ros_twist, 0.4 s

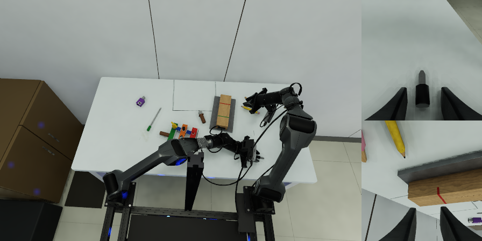R 459 -293 107, 36 55 -75, -85 52 -2, 25. L 196 -334 12, -18 -85 -50, -98 21 1, 35. Camera -179 21 1016, 49 3 -87, 4 -100 -1

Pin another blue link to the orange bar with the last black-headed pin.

right_twist: {linear: {x: 0.000, y: 0.000, z: 0.000}, angular: {x: 0.00, y: 0.00, z: 0.00}}
right_gripper: {position: 0.026}
left_twist: {linear: {x: 0.000, y: -0.001, z: 0.000}, angular: {x: 0.01, y: 0.00, z: -0.01}}
left_gripper: {position: 0.026}
